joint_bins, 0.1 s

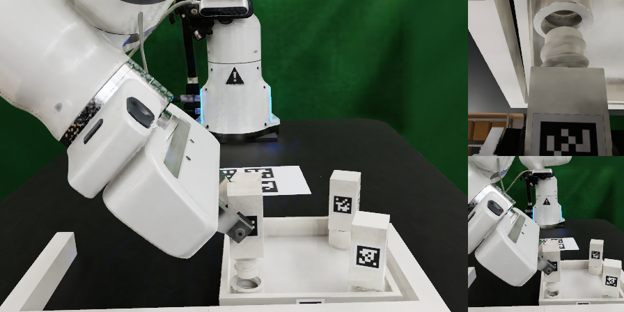R joints -12 39 0 -103 52 117 -93, 608 -14 101, -1 71 -70, -100 0 2, 30. Camera 991 -19 283, -95 1 -31, 2 100 -3

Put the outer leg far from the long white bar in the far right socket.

128 129 128 128 128 128 128 0
